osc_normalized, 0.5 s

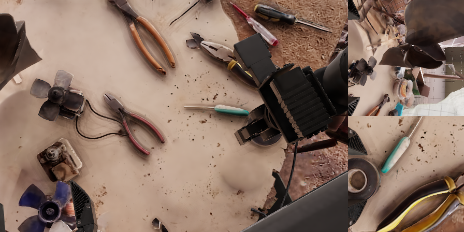R 218 -162 13, 1 0 -100, 6 -100 0, 69. L 267 230 178, 95 -13 -27, -14 -99 -3, 108. Camera 169 47 811, 17 -7 -98, -39 -92 0

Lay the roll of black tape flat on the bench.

[-0.023, 0.028, 0.206, 0.005, -0.009, 0.000, 0.08, 0.000, 0.000, 0.000, 0.000, 0.000, 0.000, -1.00]
